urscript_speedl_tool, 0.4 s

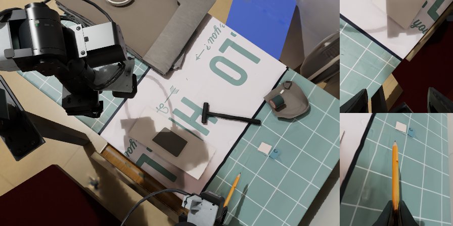R 111 745 -95, 59 63 51, 81 -48 -34, 7. L -152 670 132, 10 97 -23, 8 -24 -97, 58. Camera 822, 0 99 16, 100 0 0

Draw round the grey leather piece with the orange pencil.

speedl(in_tool([-0.036, 0.070, 0.079, 0.01, 0.08, 0.70]), a=5) # right
rq_move(255) # right
speedl(in_tool([0.000, 0.000, -0.001, 0.00, 0.01, -0.01]), a=5) # left
rq_move(101) # left
